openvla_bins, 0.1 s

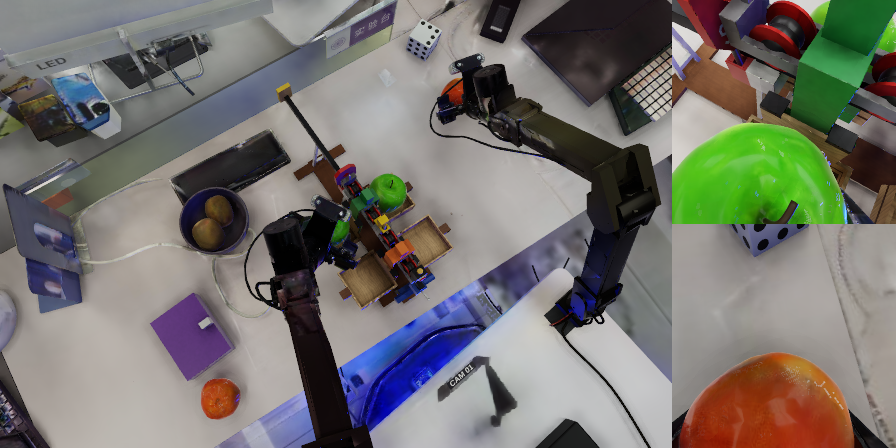R 280 -292 1127, -24 -41 88, 93 -35 10, 71. L -14 6 963, 33 -42 85, 88 46 -11, 75. Camera 1062, 1 -23 -97

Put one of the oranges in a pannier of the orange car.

128 128 128 128 128 128 94 129 128 129 128 128 128 105
